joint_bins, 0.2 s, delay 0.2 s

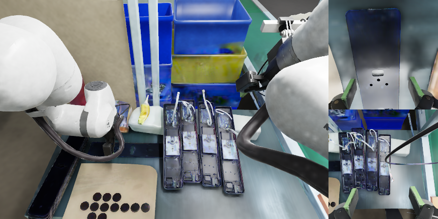R joints 5 -63 8 -159 2 126 12, 351 -239 413, 50 -1 -86, 0 -100 1, 86. L joints -19 20 7 -141 -7 162 -91, 467 218 9, 0 0 -100, 100 -6 0, 86. Camera -51 4 757, 71 0 -71, 0 -100 0

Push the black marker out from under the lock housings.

128 128 128 128 128 128 128 255 128 128 128 128 128 128 128 254
